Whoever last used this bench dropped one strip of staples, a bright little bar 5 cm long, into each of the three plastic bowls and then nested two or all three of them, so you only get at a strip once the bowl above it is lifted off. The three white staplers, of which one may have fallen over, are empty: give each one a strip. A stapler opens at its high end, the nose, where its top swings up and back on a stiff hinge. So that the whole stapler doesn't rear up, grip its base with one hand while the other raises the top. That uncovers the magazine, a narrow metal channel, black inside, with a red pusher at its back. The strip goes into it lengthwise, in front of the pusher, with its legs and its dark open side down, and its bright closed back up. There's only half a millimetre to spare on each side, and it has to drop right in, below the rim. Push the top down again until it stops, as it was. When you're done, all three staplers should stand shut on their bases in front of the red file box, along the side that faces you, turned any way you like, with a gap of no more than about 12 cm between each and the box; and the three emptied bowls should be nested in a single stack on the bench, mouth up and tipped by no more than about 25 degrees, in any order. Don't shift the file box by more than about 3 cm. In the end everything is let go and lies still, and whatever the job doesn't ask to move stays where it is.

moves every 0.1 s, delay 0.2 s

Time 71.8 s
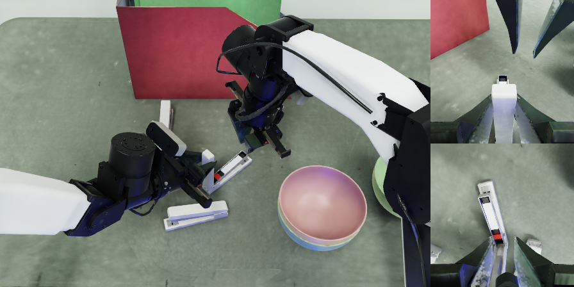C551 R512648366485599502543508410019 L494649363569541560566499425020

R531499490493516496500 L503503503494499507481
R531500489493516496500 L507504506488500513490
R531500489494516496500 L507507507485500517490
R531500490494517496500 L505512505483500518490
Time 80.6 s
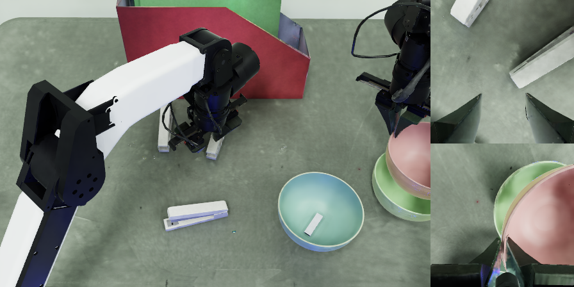C551 R575640365507599490569488428003 L491657373490598514574498567041

L490497476498477503500
L489497476498477503500
L489497476499477504500
L490498475499477504500
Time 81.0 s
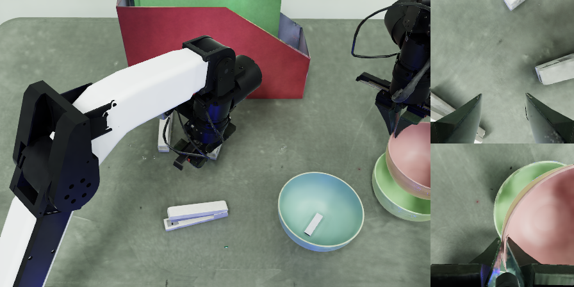C551 R575640365507599490569488428003 L488657365484598509552501585041

L490498475499477505500
L489497475499477505500
L488497475499478505500
L488497474499478506500
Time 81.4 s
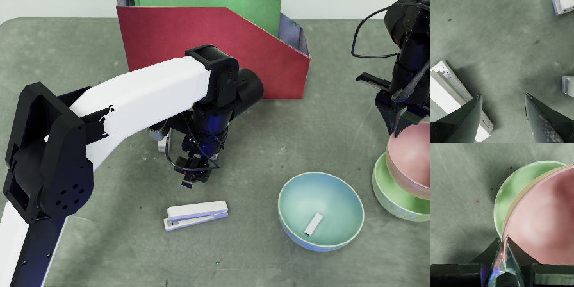C551 R575640365507599490569488428003 L486657356478597503523502597041

L489497474499477506500
L490497474499479506500
L491497477499482505500
L492497481499485505500
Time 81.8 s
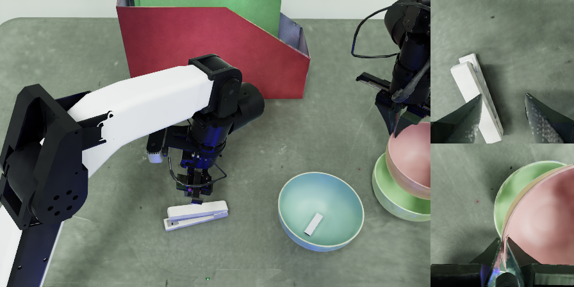C551 R575640365507599490569488428003 L484657349473596498497502600041

L493496486499491503500
L493496487499492503500
L493496487499493503500
L494497486498492504500
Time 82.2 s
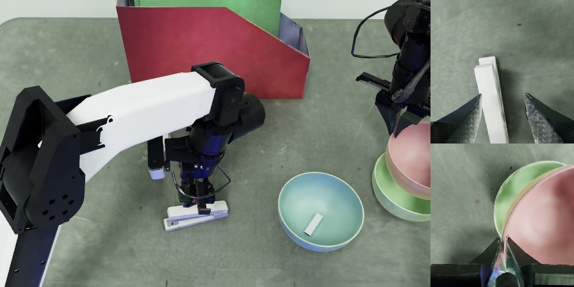C551 R575640365507599490569488428003 L483657346471595496485500599041

L494496486498492504500
L493496486498492504500
L493497487498494503500
L494497490498496502500
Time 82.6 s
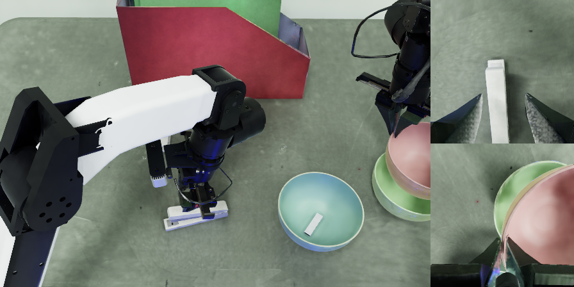C551 R575640365507599490569488428003 L482658343469595494476498597041

L495496493498498502500
L496496494
L496496494
L496496494
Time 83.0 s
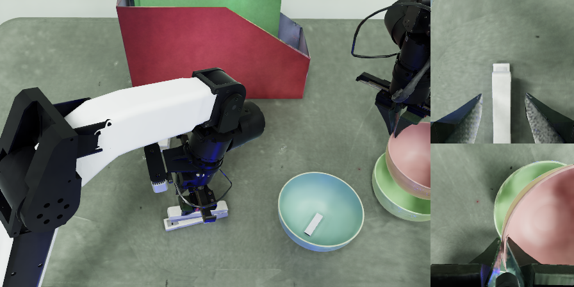C551 R575640365507599490569488428003 L482658342468595493473498596041

L497497496
L498498497
L499498499
hold
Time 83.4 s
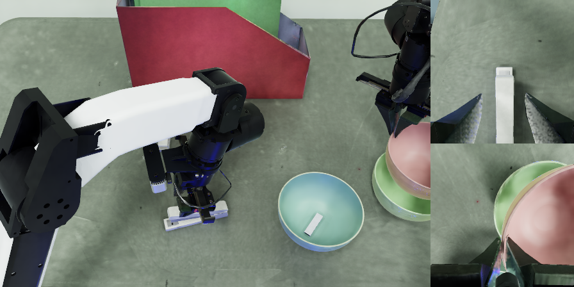C551 R575640365507599490569488428003 L481657341467594491473499596041

hold
hold
hold
R500511501 L500510501
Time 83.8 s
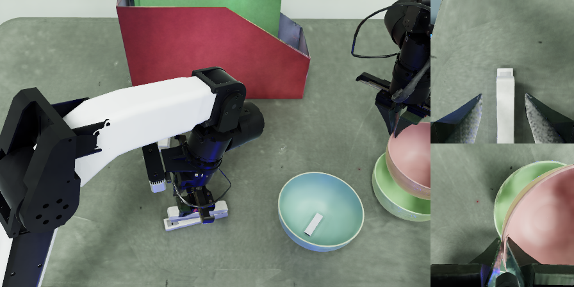C551 R575640365507599490569488428003 L480656341467594491473499596041

R500523501 L500520502
R500530502 L501524503
R500529503 L502523503
R500525503 L502514502500501499460
R500522503 L501507502500501499460
